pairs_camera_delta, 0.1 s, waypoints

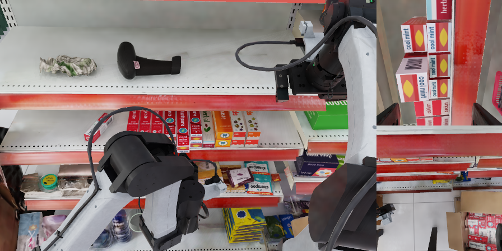R 230 -59 643, -3 32 95, 100 -1 3, 98. L -14 106 868, -4 -63 78, -3 78 63, 59. Camera 702, 2 -72 -69

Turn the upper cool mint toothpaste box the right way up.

R: position x=+0 y=+0 z=-1 rotation rx=+0.2 ry=+0.2 rz=-0.1 grip=+1 | L: position x=+1 y=-10 z=+3 rotation rx=+0.2 ry=+0.0 rz=+0.1 grip=+1
